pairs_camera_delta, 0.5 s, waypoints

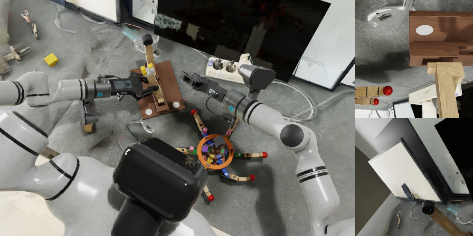R 36 -110 878, -65 -46 60, 68 -2 73, 42. L -74 -101 997, 89 -10 45, -29 -89 36, 20. Camera 1013, 0 -38 -93

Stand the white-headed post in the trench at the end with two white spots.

R: grip=+1 | L: position x=+0 y=+3 z=+7 rotation rx=-0.2 ry=+0.0 rz=+0.4 grip=-20
